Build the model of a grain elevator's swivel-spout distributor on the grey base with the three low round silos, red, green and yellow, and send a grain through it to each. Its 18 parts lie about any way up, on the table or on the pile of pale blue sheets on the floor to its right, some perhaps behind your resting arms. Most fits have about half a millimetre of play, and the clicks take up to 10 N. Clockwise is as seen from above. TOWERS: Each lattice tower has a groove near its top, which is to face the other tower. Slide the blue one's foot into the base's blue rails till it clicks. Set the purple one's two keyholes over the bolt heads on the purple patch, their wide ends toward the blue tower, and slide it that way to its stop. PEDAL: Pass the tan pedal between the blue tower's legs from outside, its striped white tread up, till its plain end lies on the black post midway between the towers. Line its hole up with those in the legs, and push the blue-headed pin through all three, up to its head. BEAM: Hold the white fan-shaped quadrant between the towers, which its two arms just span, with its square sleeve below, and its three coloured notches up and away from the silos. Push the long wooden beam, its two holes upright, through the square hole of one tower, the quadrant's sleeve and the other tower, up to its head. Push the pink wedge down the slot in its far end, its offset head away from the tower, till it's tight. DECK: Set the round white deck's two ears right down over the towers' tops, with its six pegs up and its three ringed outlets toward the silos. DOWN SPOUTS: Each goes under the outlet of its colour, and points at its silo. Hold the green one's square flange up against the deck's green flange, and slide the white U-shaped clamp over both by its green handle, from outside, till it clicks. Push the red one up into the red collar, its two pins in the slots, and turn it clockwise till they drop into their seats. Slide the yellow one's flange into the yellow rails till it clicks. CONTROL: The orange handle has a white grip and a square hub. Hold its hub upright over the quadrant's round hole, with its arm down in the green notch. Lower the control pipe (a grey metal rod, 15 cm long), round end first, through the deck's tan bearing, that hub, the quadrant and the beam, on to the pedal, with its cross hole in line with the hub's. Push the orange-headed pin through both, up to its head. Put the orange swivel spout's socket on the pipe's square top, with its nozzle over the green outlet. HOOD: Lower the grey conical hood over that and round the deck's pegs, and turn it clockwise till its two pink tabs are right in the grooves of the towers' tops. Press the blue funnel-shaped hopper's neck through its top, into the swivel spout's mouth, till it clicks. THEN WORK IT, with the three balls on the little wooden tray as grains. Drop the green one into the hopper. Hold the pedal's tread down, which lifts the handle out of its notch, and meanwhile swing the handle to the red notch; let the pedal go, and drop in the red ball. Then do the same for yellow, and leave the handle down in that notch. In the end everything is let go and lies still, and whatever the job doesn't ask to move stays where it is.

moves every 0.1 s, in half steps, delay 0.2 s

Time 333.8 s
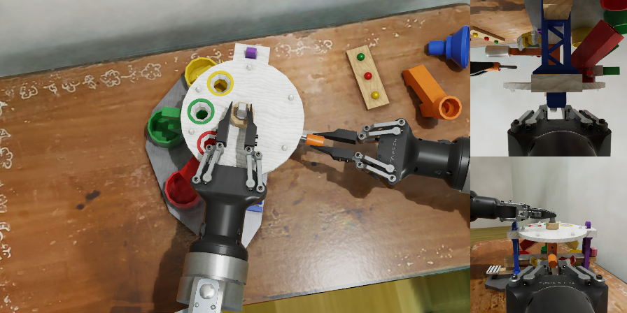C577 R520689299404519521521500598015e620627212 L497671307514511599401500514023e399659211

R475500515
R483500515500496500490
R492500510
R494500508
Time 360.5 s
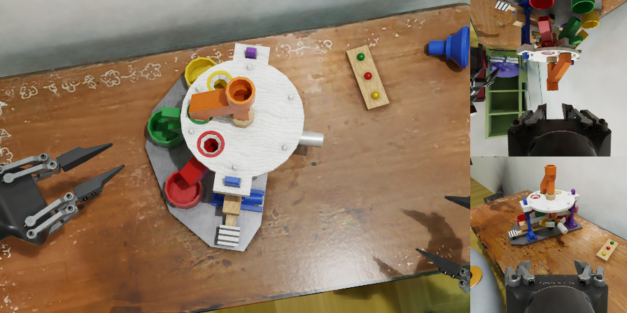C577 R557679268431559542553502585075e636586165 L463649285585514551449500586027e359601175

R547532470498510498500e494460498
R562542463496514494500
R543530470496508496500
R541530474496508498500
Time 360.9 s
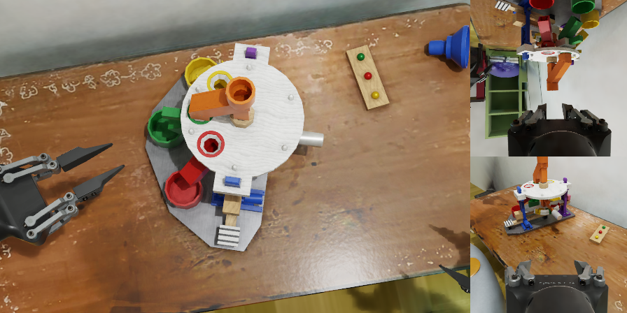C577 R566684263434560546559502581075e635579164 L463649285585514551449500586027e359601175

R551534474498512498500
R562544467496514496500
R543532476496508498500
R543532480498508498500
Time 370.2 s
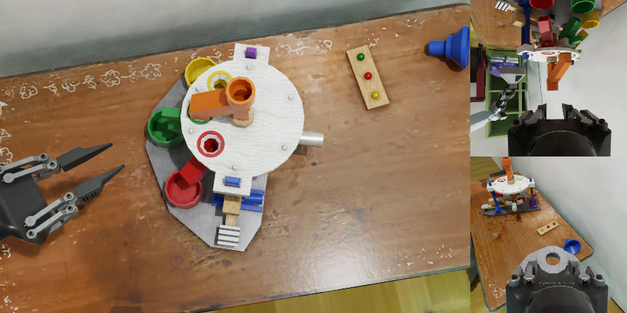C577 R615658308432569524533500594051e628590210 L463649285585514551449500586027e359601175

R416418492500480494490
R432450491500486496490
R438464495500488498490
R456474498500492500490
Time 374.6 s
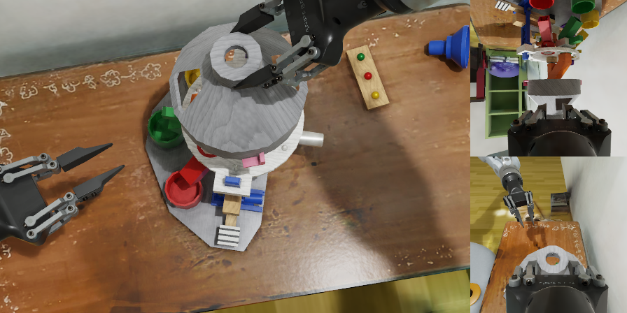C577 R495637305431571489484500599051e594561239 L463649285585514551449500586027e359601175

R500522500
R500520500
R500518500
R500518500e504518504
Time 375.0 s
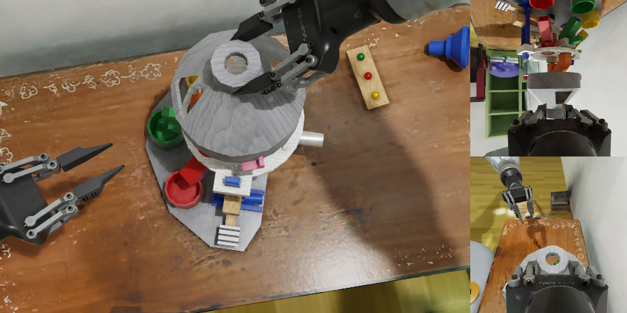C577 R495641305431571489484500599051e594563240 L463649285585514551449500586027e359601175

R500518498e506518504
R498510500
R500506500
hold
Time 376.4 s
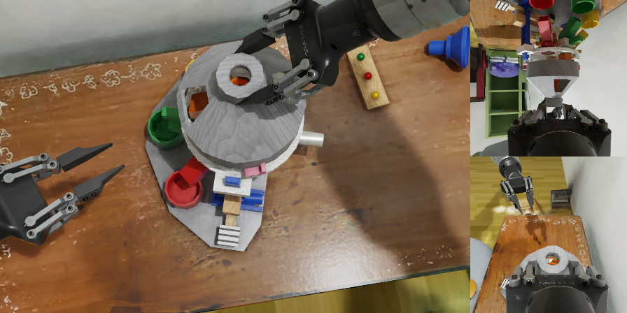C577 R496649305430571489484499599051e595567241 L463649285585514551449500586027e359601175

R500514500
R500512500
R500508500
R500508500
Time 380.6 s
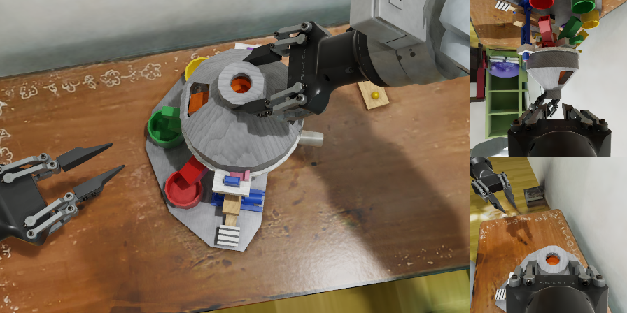C577 R496654305430571507510500599051e604569235 L463649285585514551449500586027e359601175

hold
hold
hold
hold
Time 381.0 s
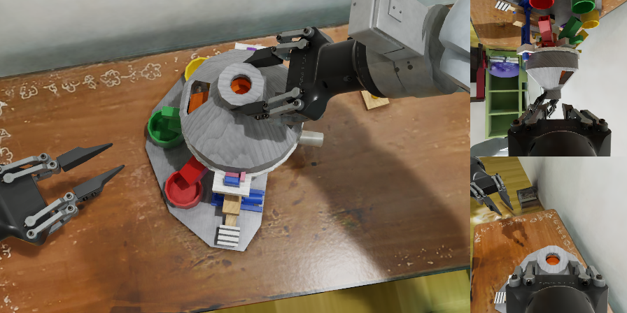C577 R496654305430571511516500599051e606569234 L463649285585514551449500586027e359601175

R500500500500502500521
R500500500500500500521
R500500498500500500519
R498496500500500502506
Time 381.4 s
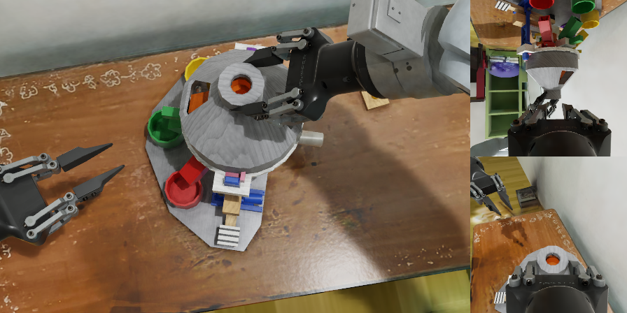C577 R496654305431571512516500599059e606569234 L463649285585514551449500586027e359601175

R498496502
R498496502
R498496502
R520474499
R542452494
R556448499
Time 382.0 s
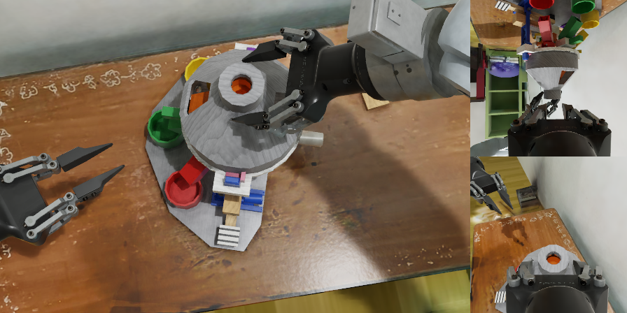C577 R497654304430571511516500599071e607569233 L463649285585514551449500586027e359601175

R558458501504500498500
R561494513508498494517
R559520523514496489517e519518485
R559536525513496487512e518524491
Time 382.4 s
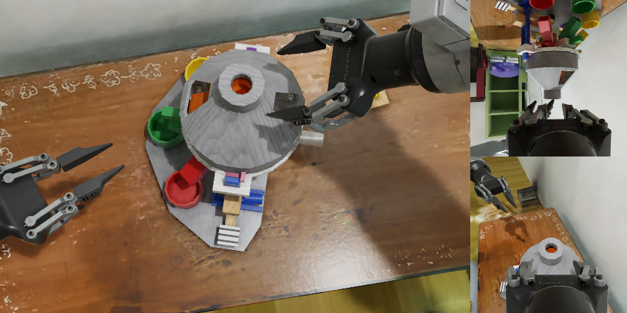C577 R507647304431572512516498599073e612567226 L463649285585514551449500586027e359601175

R533520514506500496500
R533520516506500496500
R547530524510496492500
R561538527512498489500
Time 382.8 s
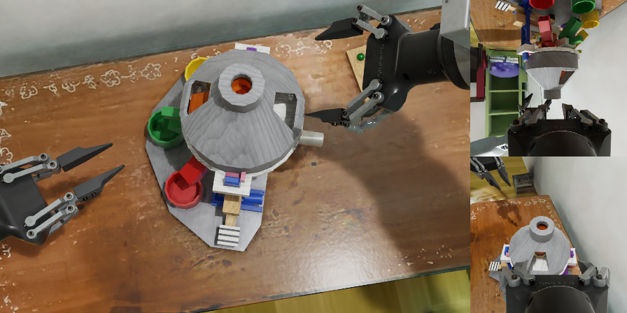C577 R517652308436575516513490599087e615569224 L463649285585514551449500586027e359601175

R539524516506500494500
R539524516506500496500
R549530524510496494500e512522493
R563540527512498489500
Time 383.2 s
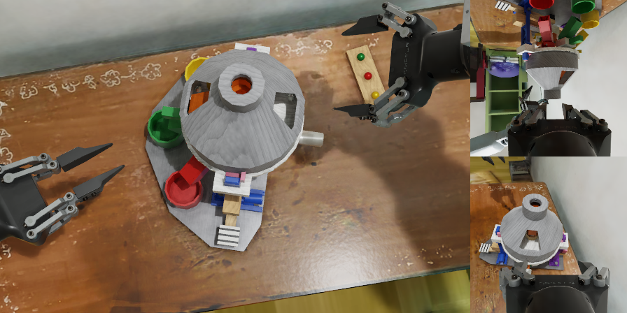C577 R526658312440577520511483598087e616571223 L463649285585514551449500586027e359601175

R537522516506500496500
R535520516508498496500
R549528524512496491500
R565538529511498487500
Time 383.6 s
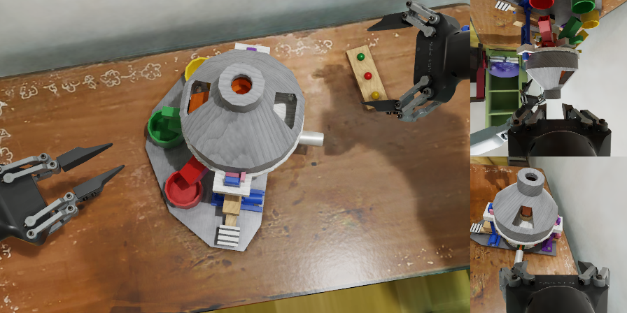C577 R535664316444579524507476597087e618574222 L463649285585514551449500586027e359601175

R541524518506500494500
R539522518508500494500e508520496
R551528526512498491500e510524494
R559534529512498491500
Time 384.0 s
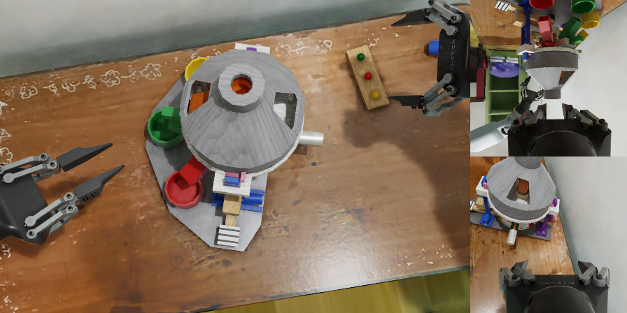C577 R545669320448581528503469595087e618575222 L463649285585514551449500586027e359601175

R539520518506500494500
R539522518506500494500
R551526526510498492500
R565536527512498489500
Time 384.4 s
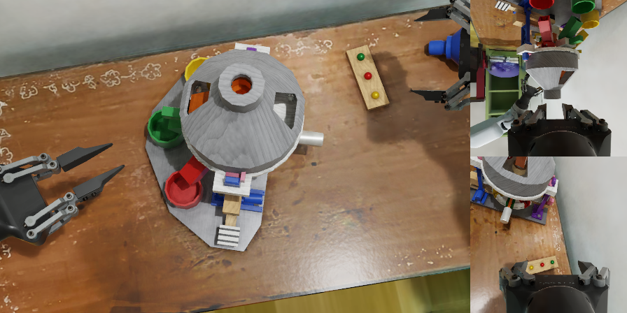C577 R554674324452582532500463593087e620579221 L463649285585514551449500586027e359601175

R543524516508500494500e506520498
R541524516506500496500e506522498
R547526524508498496500
R563534529510498492500
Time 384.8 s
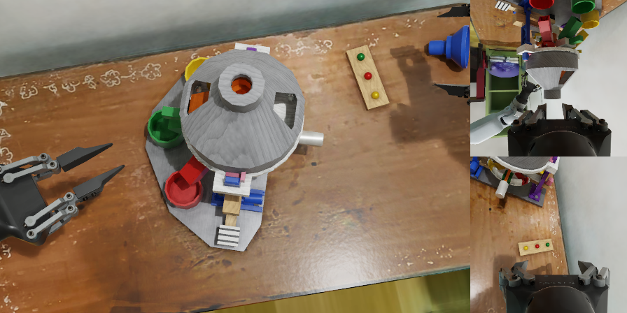C577 R563680328457582537496457590087e620581221 L463649285585514551449500586027e359601175

R543524518506500494500
R541526514
R547532518
R561540519
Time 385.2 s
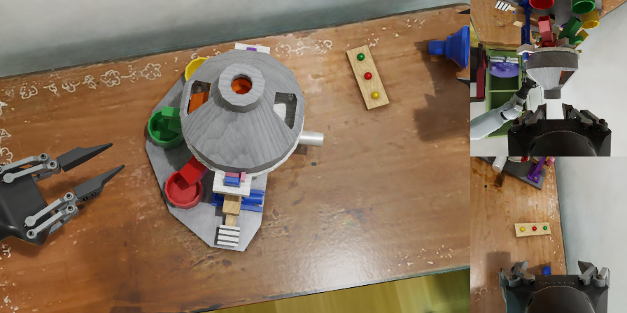C577 R572685332459582540494453588087e620584222 L463649285585514551449500586027e359601175

R543528514e496528508
R535522512e496526508
R529516513
R531520511
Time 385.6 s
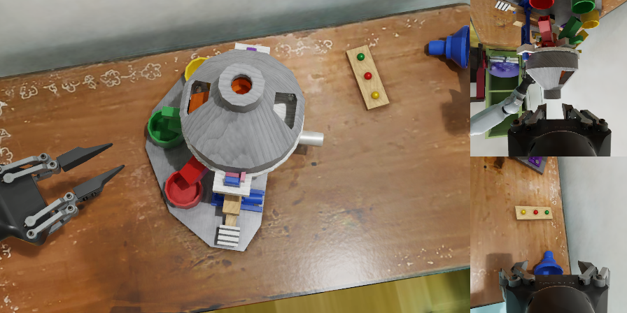C577 R581691335459582540493453588087e619588224 L463649285585514551449500586027e359601175

R522514509
R516512507
R514508507
R510508508
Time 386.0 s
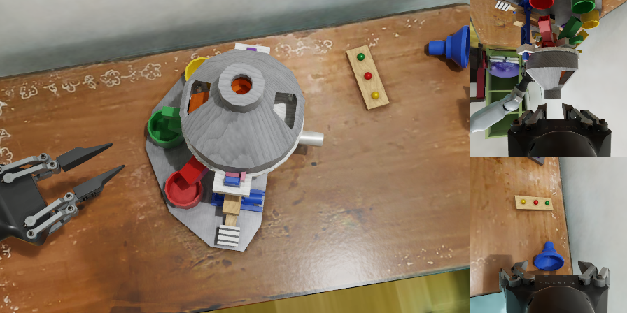C577 R587695336460582541494453588087e618591226 L463649285585514551449500586027e359601175

R510506508
R510506506
R510506506
R506504504
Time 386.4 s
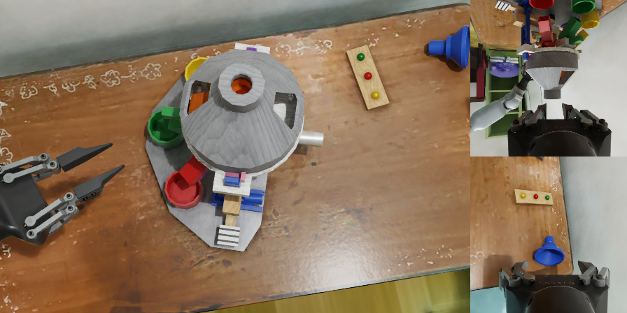C577 R589696337460582541494453588087e618593227 L463649285585514551449500586027e359601175

hold
R496498502
R496498502
R496498502
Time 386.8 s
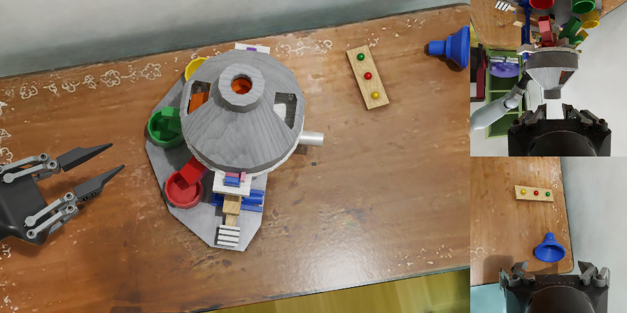C577 R591697338460582541494453588087e617594228 L463649285585514551449500586027e359601175

R496498502
R496496502
R496496502
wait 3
R488520509
R479538513500502502500
R477546511
R486538509
R490528510
R490524510
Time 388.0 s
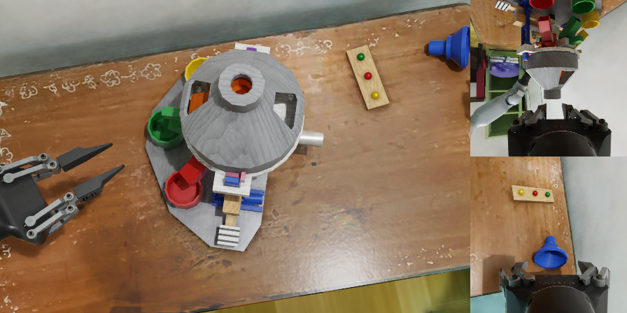C577 R587703340459582541495453588087e614597231 L463649285585514551449500586027e359601175

R492520508
R496514504
R498510504
R496510506
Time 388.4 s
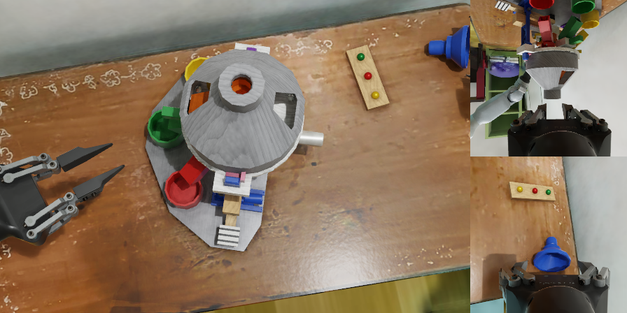C577 R585707341459582541495453588087e612600233 L463649285585514551449500586027e359601175

R494512508
R494514508
R498510506
R500506502500502500460
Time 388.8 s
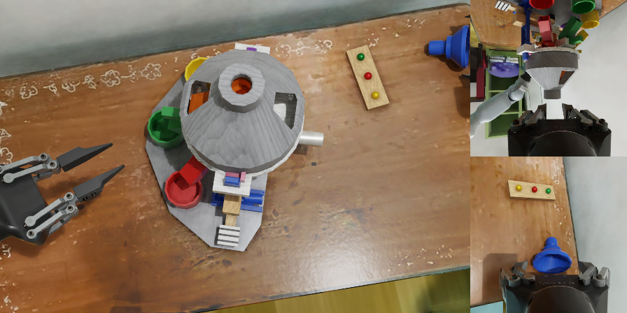C577 R584709343459582541495453588087e610601235 L463649285585514551449500586027e359601175

R500502500500502500460
R500500500500500500460
R500500500500500500460
R502500500500500500460e504508496
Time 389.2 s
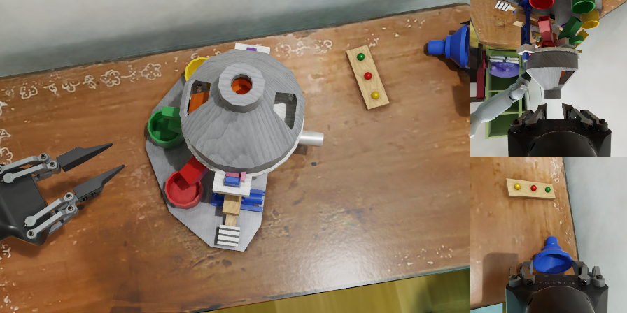C577 R583710343459582541495453588066e610602235 L463649285585514551449500586027e359601175

R502500500500500500460e504508496
hold
R506502500
R506502500
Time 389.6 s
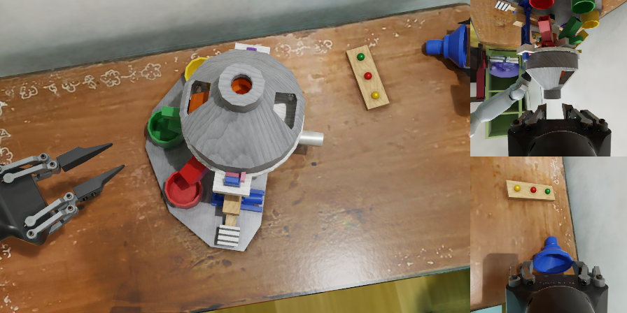C577 R583710343459582541495453588066e610603235 L463649285585514551449500586027e359601175

R504502498
hold
hold
hold
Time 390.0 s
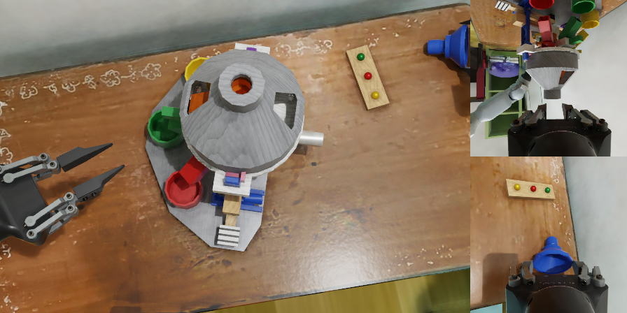C577 R583710343459582541495453588066e610602235 L463649285585514551449500586027e359601175

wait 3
R500472498
R500444494
R473428485508488492490
R443430473513478485490
R416430466515472483490
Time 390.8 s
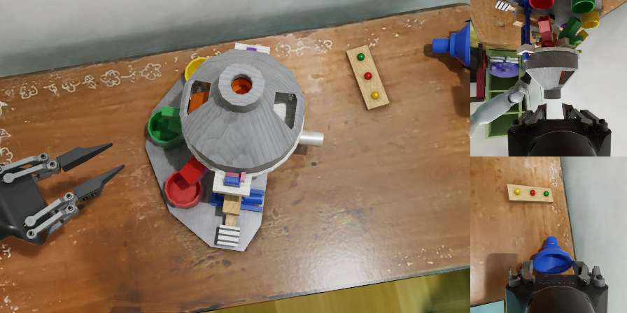C577 R584705342461582541494453588066e613598232 L463649285585514551449500586027e359601175

R416428466515470481490
R416426470515470481490e521468471
R419424472515470481490e517476475
R417420476515470483490
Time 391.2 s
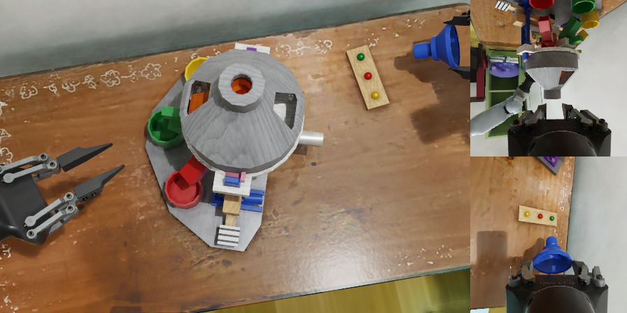C577 R571692335465584542471448580066e618588226 L463649285585514551449500586027e359601175

R417420478515470483490
R423420480515470481490
R425422480515470481490
R425422482517470479490
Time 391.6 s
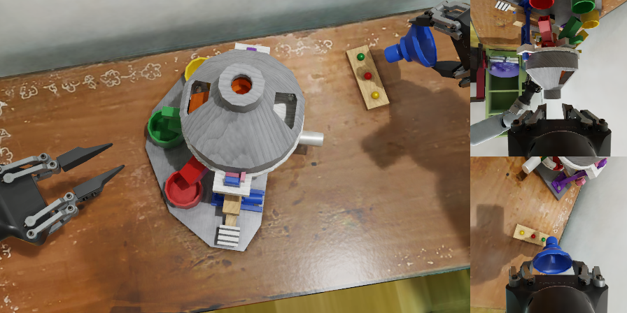C577 R557678331468584544448446566066e619582223 L463649285585514551449500586027e359601175

R427424481517470479490e492478502
R425424482515470479490e490480504
R425424484515470481490
R427426483517470481490
